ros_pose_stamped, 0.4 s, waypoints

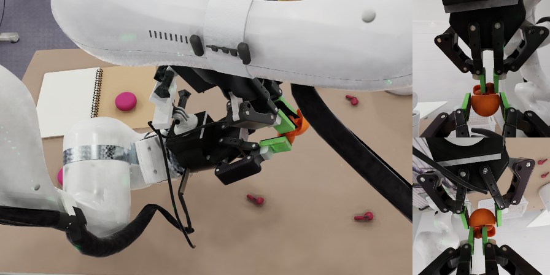R 344 -28 278, -10 -60 -80, 98 -19 2, 16. L 352 -31 250, -9 -89 45, -99 10 1, 49. Camera -12 18 694, 61 10 -78, 7 -99 -8
right_pose: {position: {x: 0.3435, y: -0.0283, z: 0.2781}, orientation: {x: 0.735, y: 0.599, z: -0.239, w: 0.211}}
right_gripper: {position: 0.0159}
left_pose: {position: {x: 0.3518, y: -0.0315, z: 0.2498}, orientation: {x: 0.353, y: -0.388, z: 0.569, w: 0.633}}
left_gripper: {position: 0.0491}

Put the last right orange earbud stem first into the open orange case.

right_pose: {position: {x: 0.3433, y: -0.0281, z: 0.2785}, orientation: {x: 0.735, y: 0.599, z: -0.237, w: 0.213}}
right_gripper: {position: 0.0309}
left_pose: {position: {x: 0.3516, y: -0.0312, z: 0.2503}, orientation: {x: 0.357, y: -0.390, z: 0.570, w: 0.629}}
left_gripper: {position: 0.0090}
